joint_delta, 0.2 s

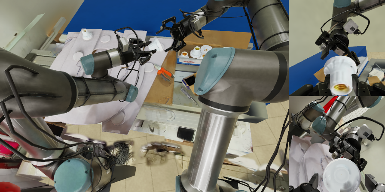R joints 88 -45 49 -31 -37 -30, 605 46 274, -51 81 -28, 39 51 76, 88. L joints 72 -69 126 -222 -122 -158, 581 85 267, 62 -75 -23, -79 -57 -23, 45. Camera 78 -7 752, 44 15 -89, 17 -98 -8

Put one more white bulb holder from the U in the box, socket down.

R502497506494502502499 L500500500500500500460
